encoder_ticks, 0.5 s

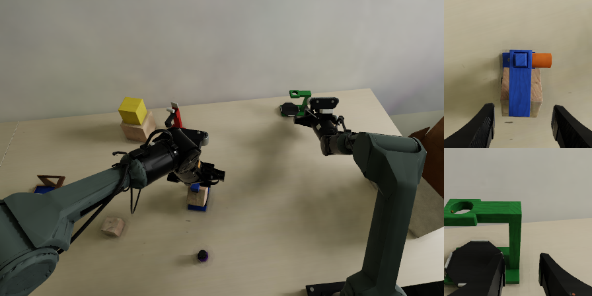R joints -13 142 -79 -12 -37 5, 597 -405 65, 94 -8 -34, -8 -100 0, 33. L joints -46 113 -85 9 55 -36, 317 7 142, 25 -6 -97, -26 -97 -1, 49. Camera 4 -34 723, 57 -5 -82, -9 -100 0
1905,3664,1152,1915,1626,2110,33,1523,3333,1079,2146,2679,1637,49

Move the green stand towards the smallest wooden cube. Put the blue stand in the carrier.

1904,3661,1151,1911,1621,2115,34,1527,3336,1075,2142,2670,1636,48
